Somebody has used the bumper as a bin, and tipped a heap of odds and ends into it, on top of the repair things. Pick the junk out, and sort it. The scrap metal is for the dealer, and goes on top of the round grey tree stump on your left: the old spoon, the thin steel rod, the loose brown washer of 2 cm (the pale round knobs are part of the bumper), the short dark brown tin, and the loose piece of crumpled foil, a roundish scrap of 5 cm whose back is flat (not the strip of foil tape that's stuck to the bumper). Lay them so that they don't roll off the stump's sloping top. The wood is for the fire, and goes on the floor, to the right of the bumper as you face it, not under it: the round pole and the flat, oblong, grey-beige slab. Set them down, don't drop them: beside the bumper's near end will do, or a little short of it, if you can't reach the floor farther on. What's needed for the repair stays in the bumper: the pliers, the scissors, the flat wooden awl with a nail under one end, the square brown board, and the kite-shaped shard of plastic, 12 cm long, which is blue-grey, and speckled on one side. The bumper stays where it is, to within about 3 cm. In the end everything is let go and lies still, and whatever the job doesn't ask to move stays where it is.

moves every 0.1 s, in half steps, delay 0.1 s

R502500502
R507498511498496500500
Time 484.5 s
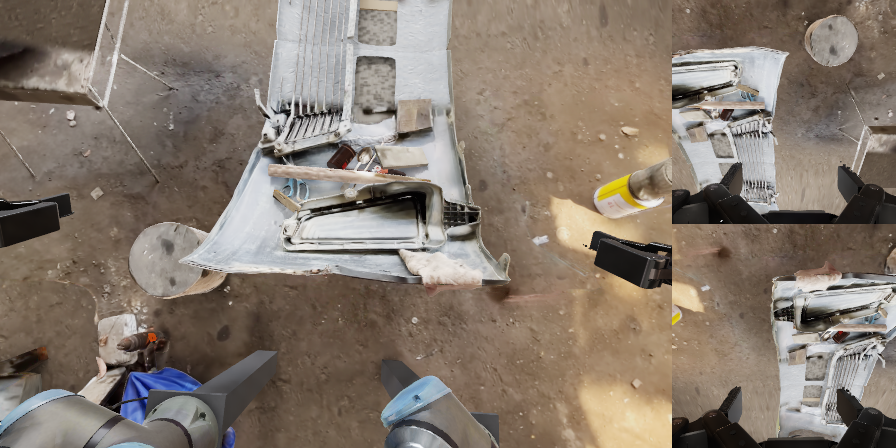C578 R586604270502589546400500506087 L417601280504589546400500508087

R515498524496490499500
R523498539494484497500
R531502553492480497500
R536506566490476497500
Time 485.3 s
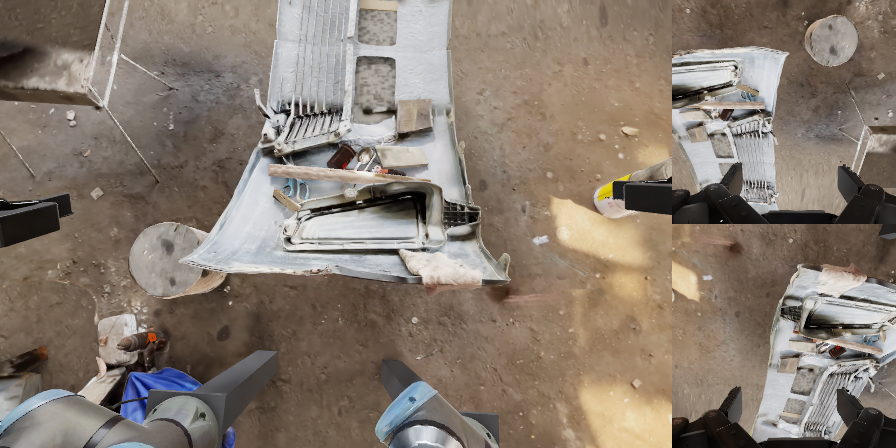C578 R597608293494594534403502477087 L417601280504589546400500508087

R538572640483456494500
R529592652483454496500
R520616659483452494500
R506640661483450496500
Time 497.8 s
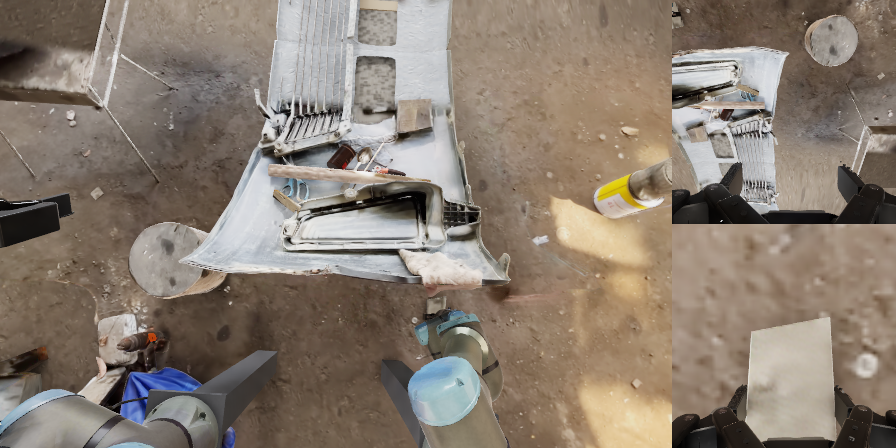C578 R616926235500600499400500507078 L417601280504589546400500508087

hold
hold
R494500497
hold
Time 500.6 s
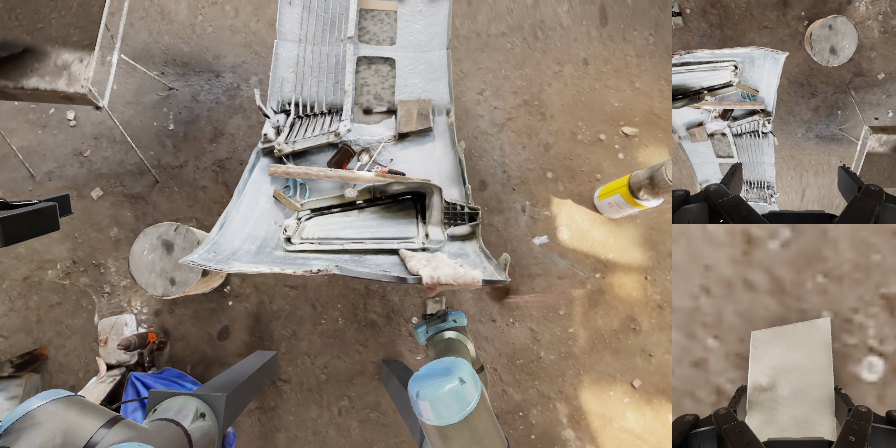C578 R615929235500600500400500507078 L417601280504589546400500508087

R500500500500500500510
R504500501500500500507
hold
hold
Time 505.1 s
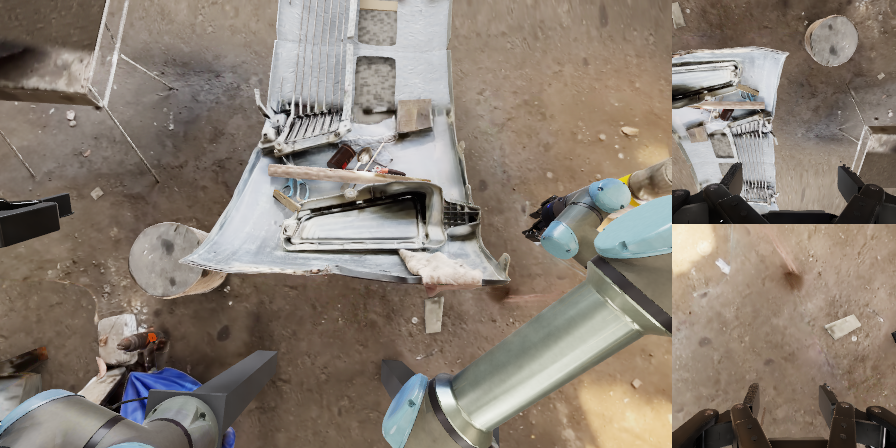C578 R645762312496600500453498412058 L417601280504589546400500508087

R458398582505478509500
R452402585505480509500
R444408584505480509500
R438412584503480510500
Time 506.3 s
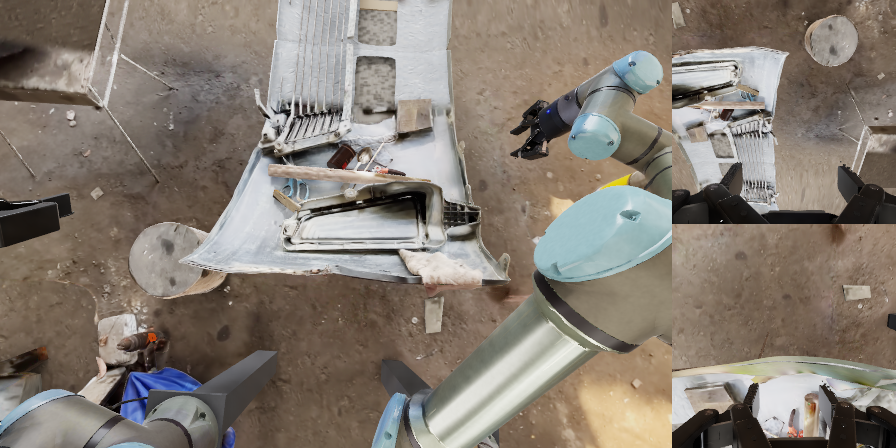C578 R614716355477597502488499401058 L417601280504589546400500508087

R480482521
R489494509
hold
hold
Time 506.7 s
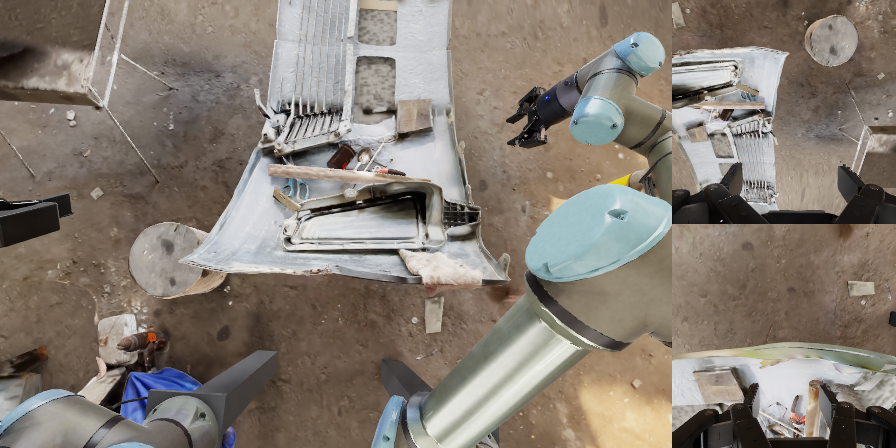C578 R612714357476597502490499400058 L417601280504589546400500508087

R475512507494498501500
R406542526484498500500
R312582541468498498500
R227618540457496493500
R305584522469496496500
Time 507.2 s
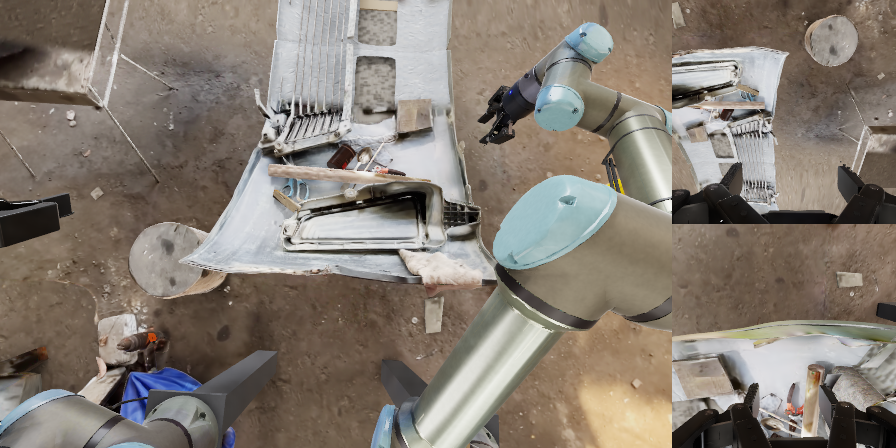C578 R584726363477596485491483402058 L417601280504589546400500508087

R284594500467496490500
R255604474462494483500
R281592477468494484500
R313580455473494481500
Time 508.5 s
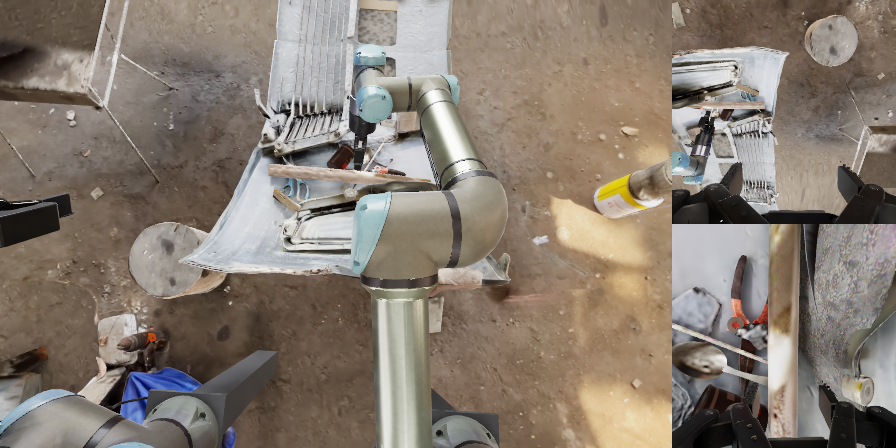C578 R518756352496588453491453412058 L417601280504589546400500508087

R509616446
R507576463
R505520489
hold
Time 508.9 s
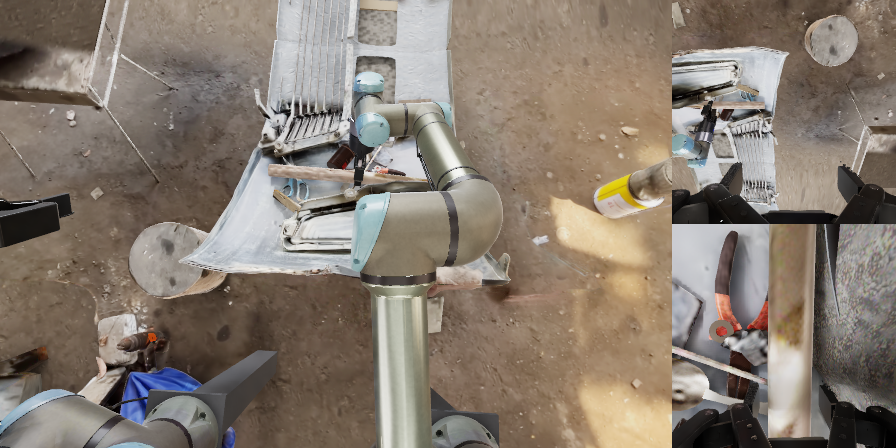C578 R519770346497588453491453412058 L417601280504589546400500508087

hold
hold
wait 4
R500498502500500500460
R500500502500500500460
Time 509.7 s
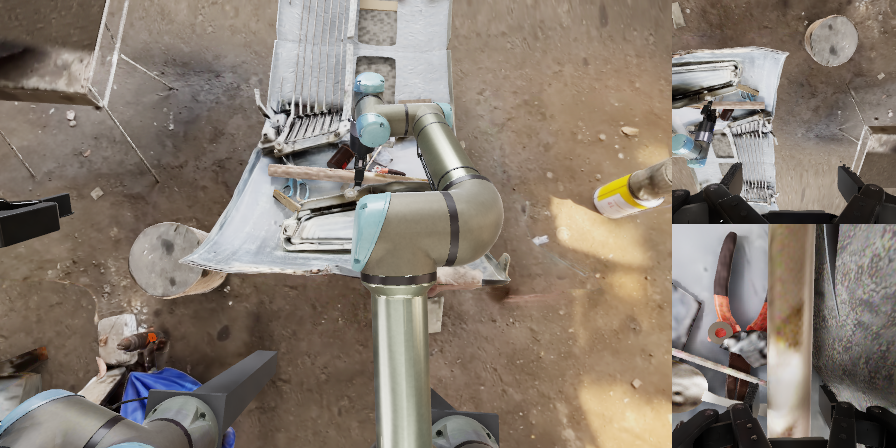C578 R519770345497588453491453412057 L417601280504589546400500508087

R500500502500500500460
R500502500500500500460
R500502500500500500460
R500502500500500500460
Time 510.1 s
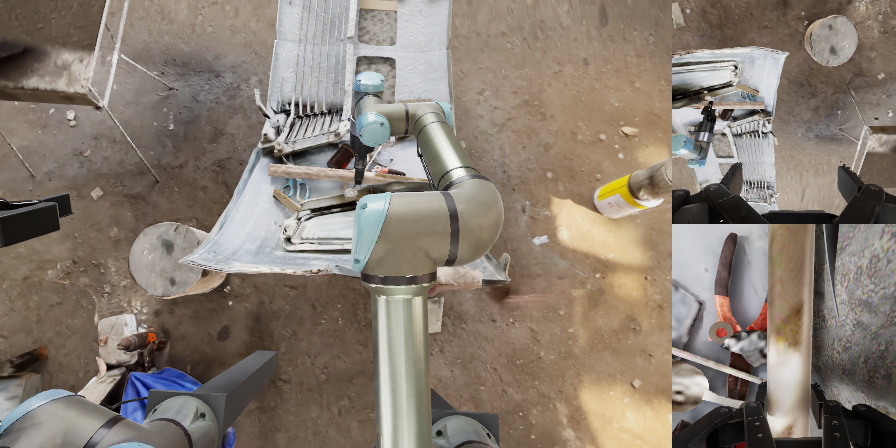C578 R519770346497588453491453412042 L417601280504589546400500508087

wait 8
R500482504
R501464508
R502436516
R505418526
R520398532504502501490
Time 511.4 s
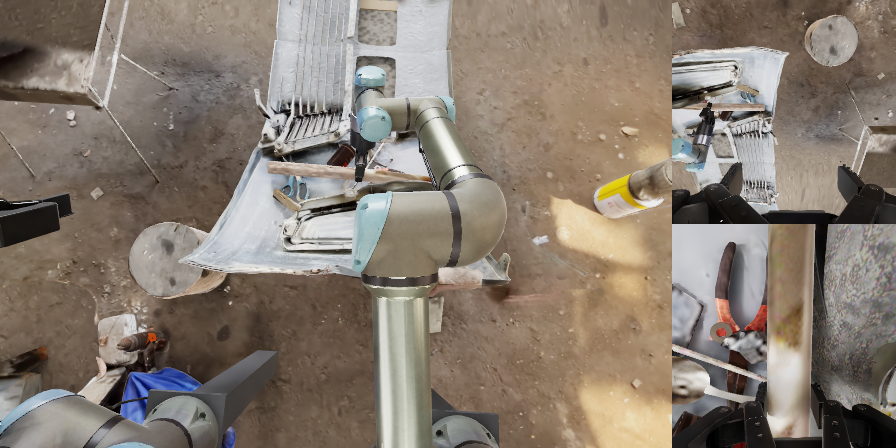C578 R519762347497588452491452413042 L417601280504589546400500508087

R534384534504504501490
R564388530508512501490
R586400524512518502490
R603412519516522502490
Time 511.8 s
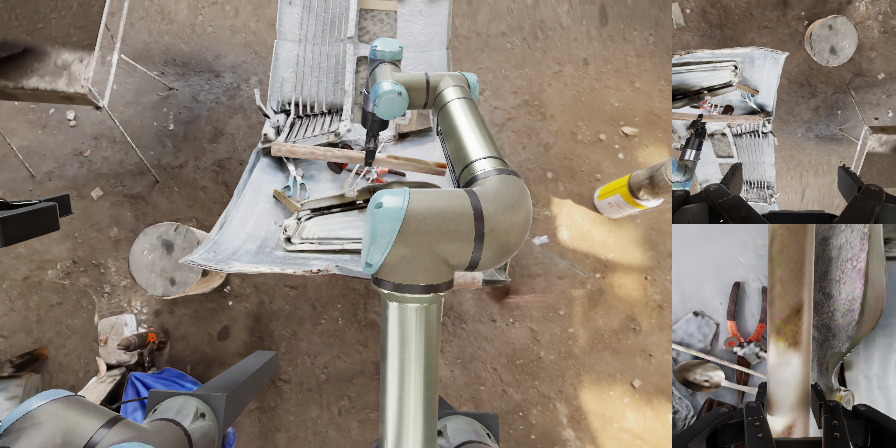C578 R530744352493590457486456411042 L417601280504589546400500508087

R605414519516522502490
R605418519516522502490
R607418519517522504490
R605416519517520504490
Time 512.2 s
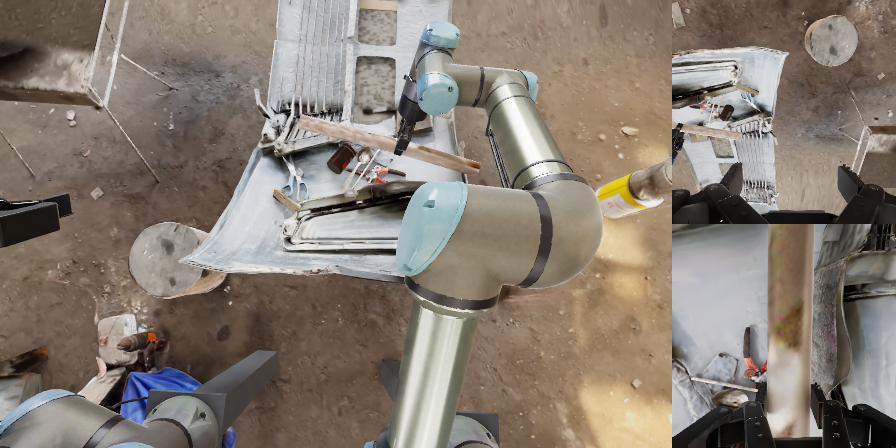C578 R549730356486593467474465410042 L417601280504589546400500508087

R607416517516520502490
R605416517516522502490
R607416517516522502490
R607416519516522502490
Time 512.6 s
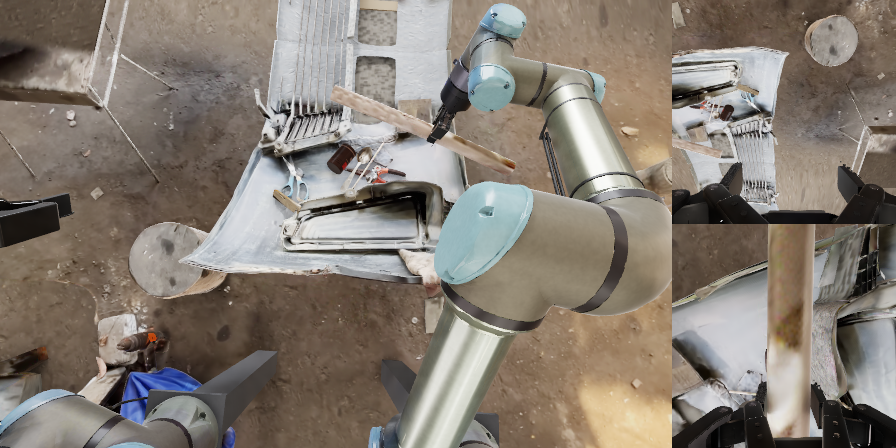C578 R569715359481596479462473412042 L417601280504589546400500508087

R607416517516520502490
R607418517516522502490
R607418517516522502490
R601422516514520502490
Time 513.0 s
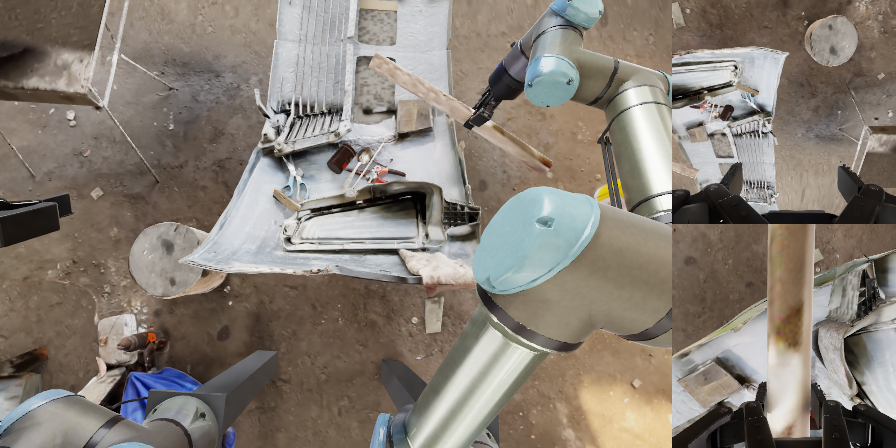C578 R589702362478597491451481415042 L417601280504589546400500508087

R593426515514518502490
R570440513510514503490
R554452511508510501490
R525472507504506500490
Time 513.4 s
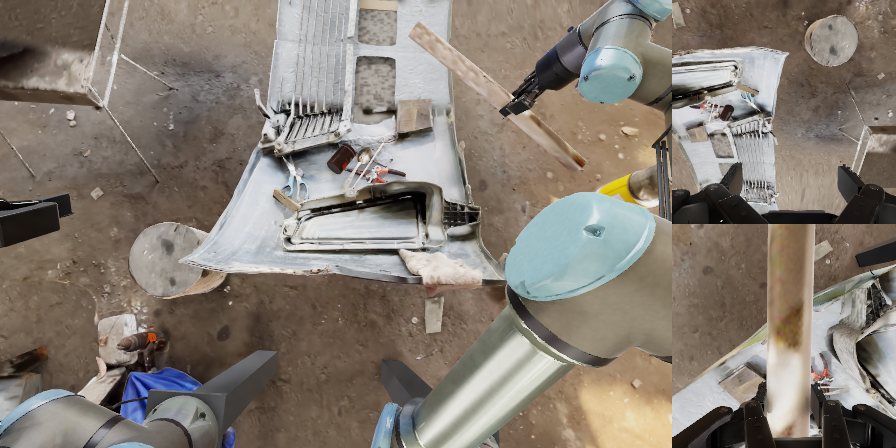C578 R603691364476597500443485419042 L417601280504589546400500508087

R510484501
R498492500
R498492500
R498492502
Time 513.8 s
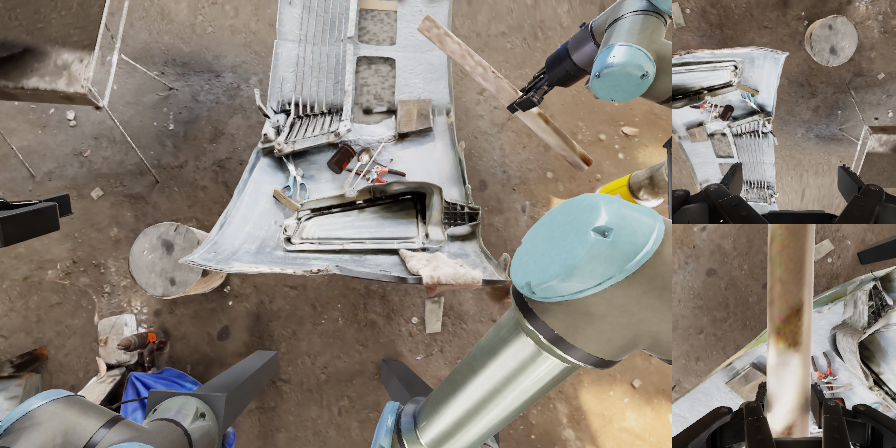C578 R604690364476597501442486420042 L417601280504589546400500508087

R498492502
R498494502
hold
hold
hold
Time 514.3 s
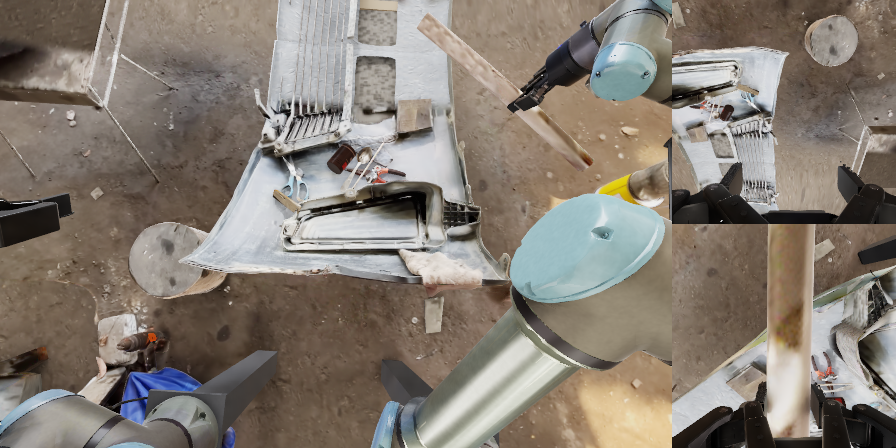C578 R604689364476597501442487420042 L417601280504589546400500508087

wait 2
R506508501
R527528505500502500490
R556564511500506500490
R588604511500512498490
R612640510500516496490
R635670503497518494490
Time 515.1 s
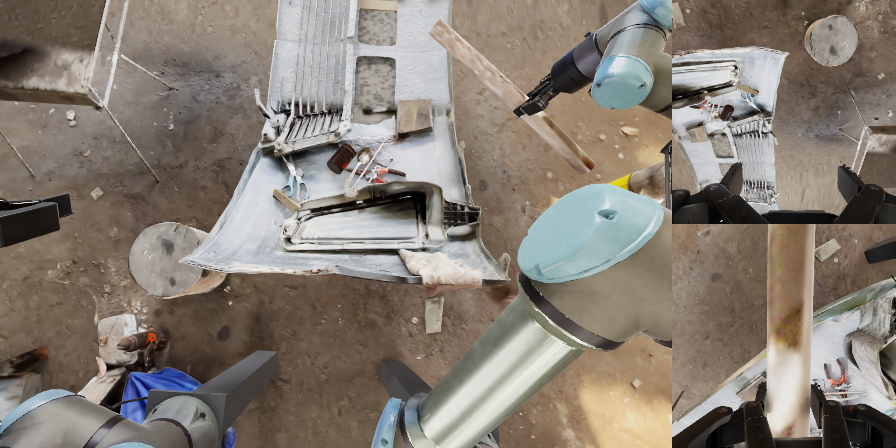C578 R617704367478597503437488423042 L417601280504589546400500508087

R654702493498520496490
R666730473498524496490
R673758450497526494490
R610672460498518496490
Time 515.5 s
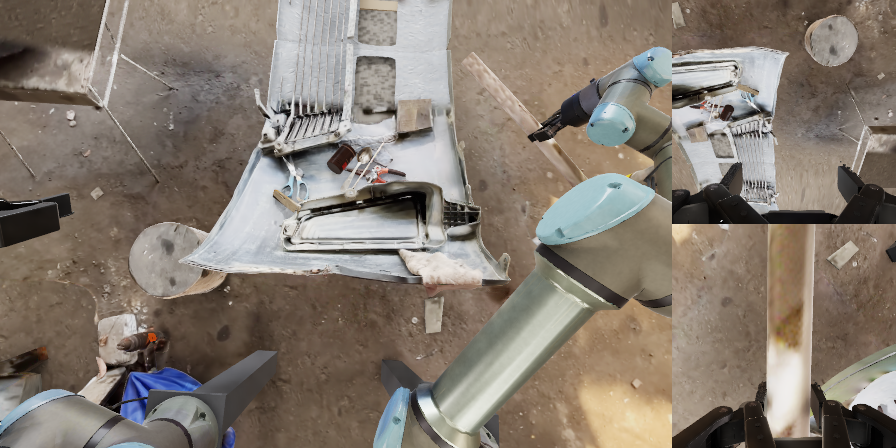C578 R647743364481598505426489433042 L417601280504589546400500508087

R608684442496518497490
R619720417498522496490
R603694423498520496490
R589702404498520496490
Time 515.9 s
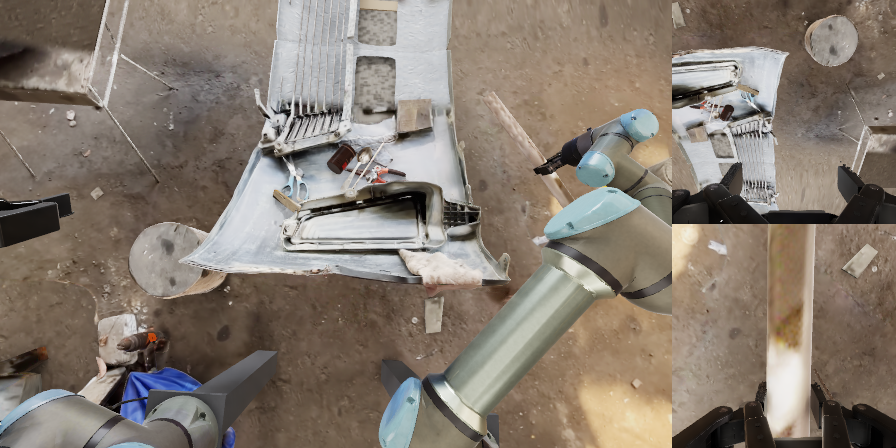C578 R668780351485599505418490443042 L417601280504589546400500508087

R588730378495524495490
R577704386495522495490
R553702373496522497490
R541724346498524496490
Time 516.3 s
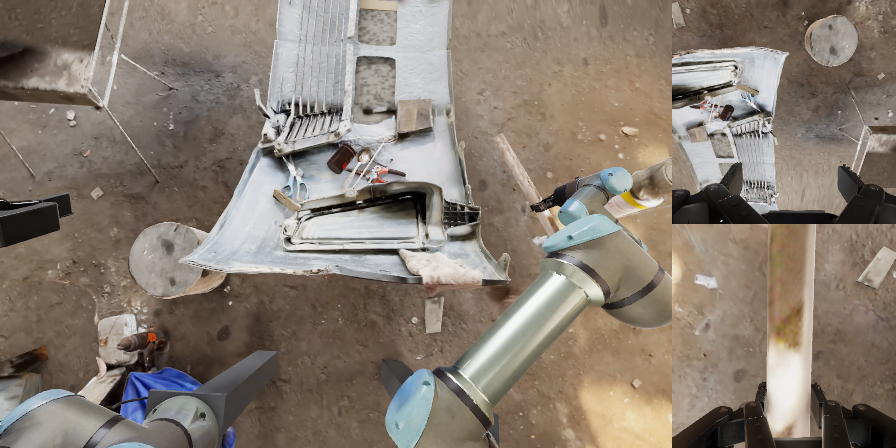C578 R680811334489599506412493454042 L417601280504589546400500508087

R535698361498522496490
R510690354496522497490
R493702334495524495490
R490680350496520497490
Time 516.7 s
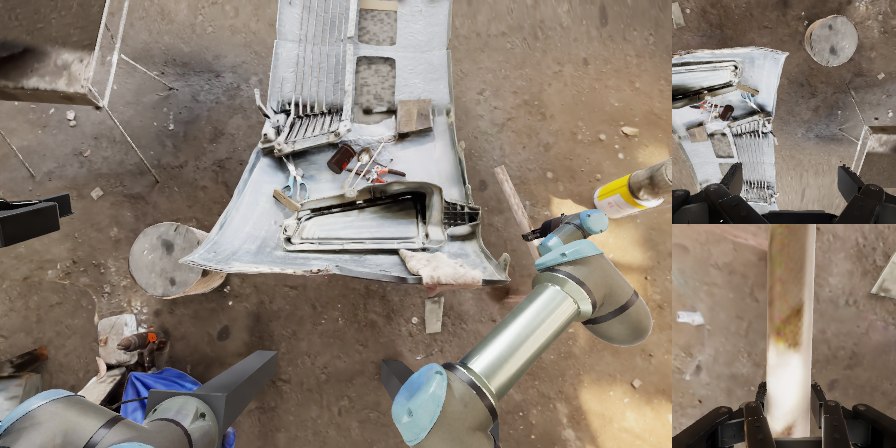C578 R685852304493600505405495469042 L417601280504589546400500508087

R465664351498520496490
R446670339498522496490
R448650353496520499490
R433632367496518499490
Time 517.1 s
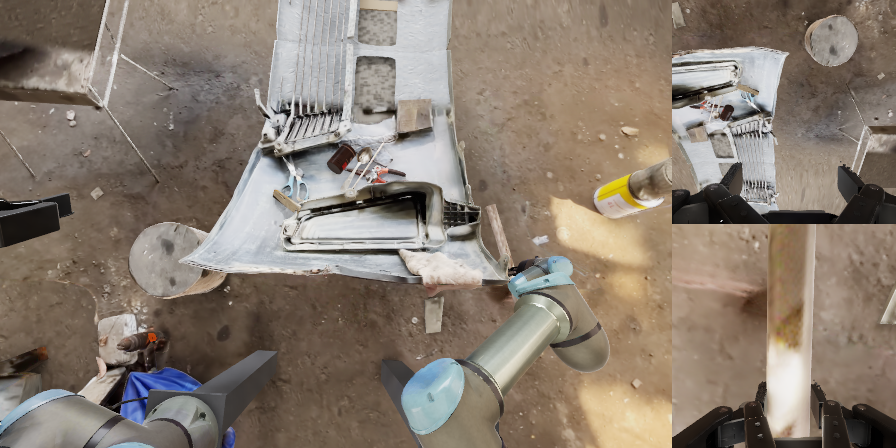C578 R677882276495600504402496482042 L417601280504589546400500508087

R416630361496520497490
R377664320496528497490
R368636343496524497490
R373610367496522497490
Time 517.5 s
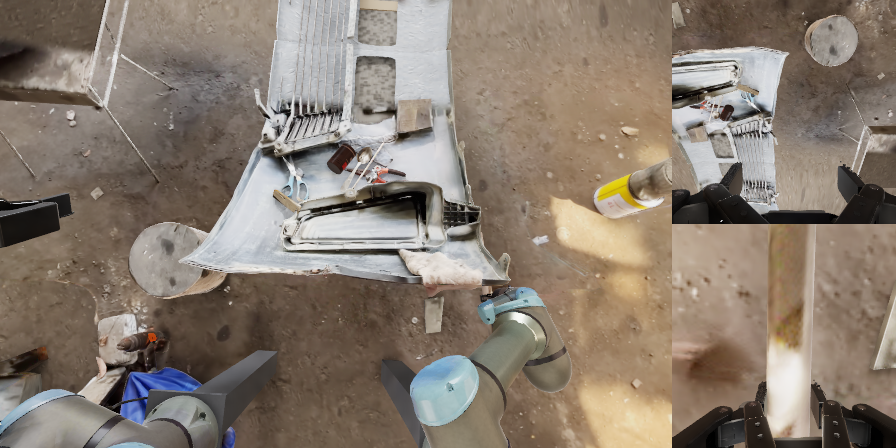C578 R660905251498600502400499495042 L417601280504589546400500508087

R382586390496518499490
R399564414496514499490
R420546439498510500490
R447528464498506500490
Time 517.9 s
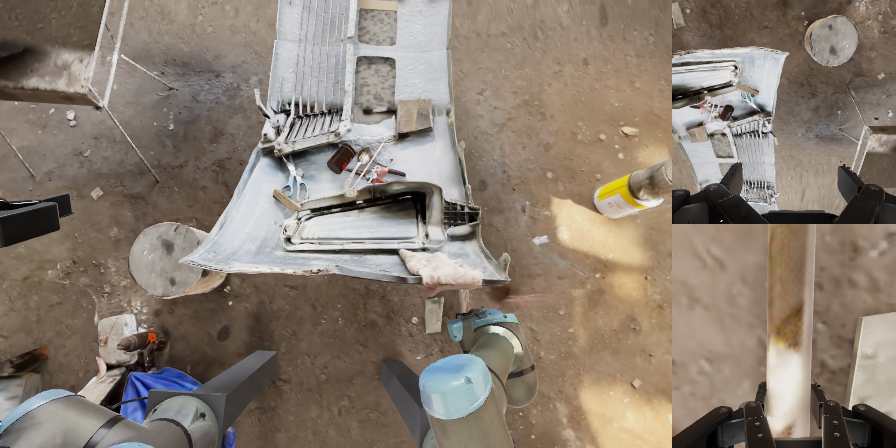C578 R642918234500600500400500505042 L417601280504589546400500508087

R474512483
R489504493
R493502495
R498502496
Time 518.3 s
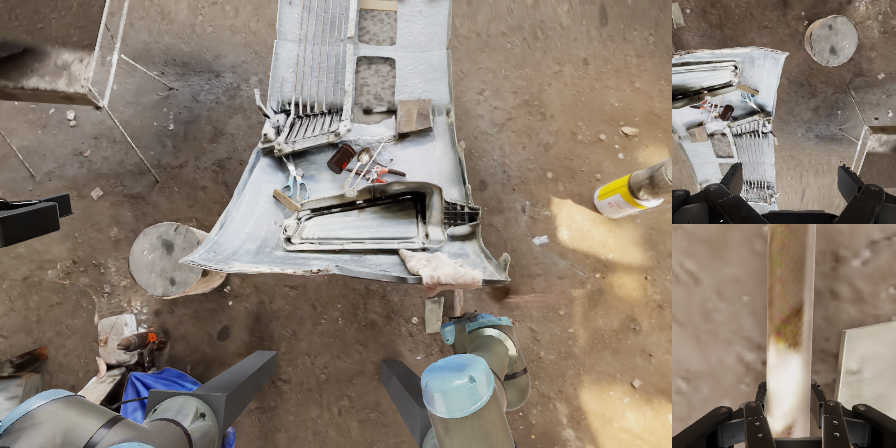C578 R640919233500600500400500506042 L417601280504589546400500508087

R494502497
R494502497
R494502497
R496502499
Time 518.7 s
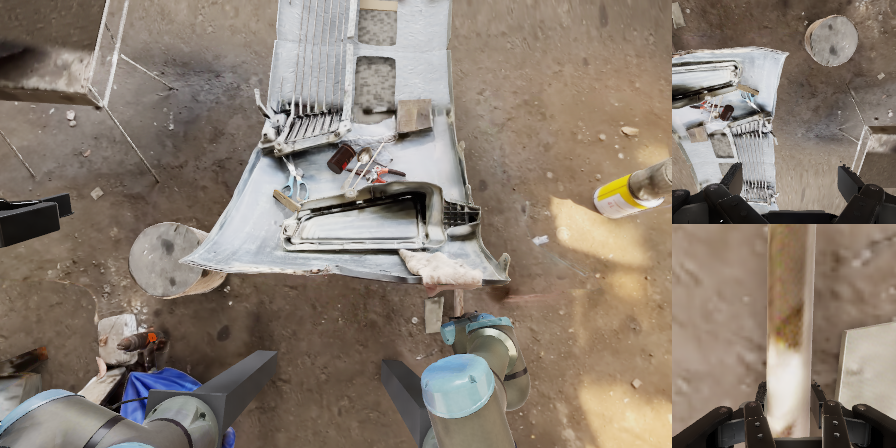C578 R639919232500600500400500506042 L417601280504589546400500508087

hold
hold
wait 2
R498508498
R496516499
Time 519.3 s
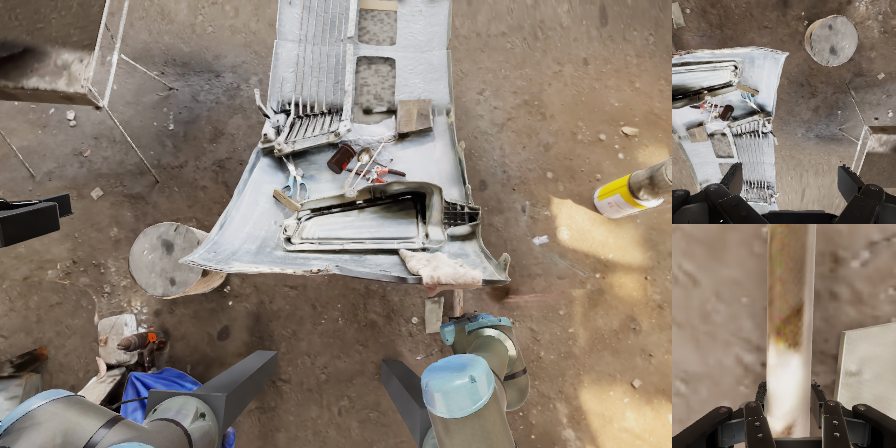C578 R639920232500600500400500506042 L417601280504589546400500508087

R494520497
R494520497
R496514497
R498510498
